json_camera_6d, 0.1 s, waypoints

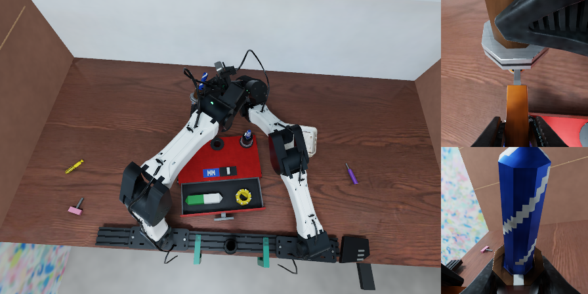R -68 -183 811, -97 12 -22, -23 -76 60, 28. L -72 -108 802, -40 -22 89, 90 6 42, 14. Camera 931, 1 -38 -92
{"right": {"position": [-0.068, -0.183, 0.811], "rotation": [0.092, -0.634, -0.768, -0.232, -0.763, 0.603], "gripper": 0.028}, "left": {"position": [-0.072, -0.108, 0.802], "rotation": [0.147, -0.974, -0.172, 0.904, 0.061, 0.423], "gripper": 0.014}}

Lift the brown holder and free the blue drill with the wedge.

{"right": {"position": [-0.070, -0.181, 0.809], "rotation": [0.076, -0.648, -0.758, -0.250, -0.748, 0.615], "gripper": 0.000}, "left": {"position": [-0.080, -0.127, 0.812], "rotation": [0.143, -0.974, -0.177, 0.895, 0.051, 0.443], "gripper": 0.000}}
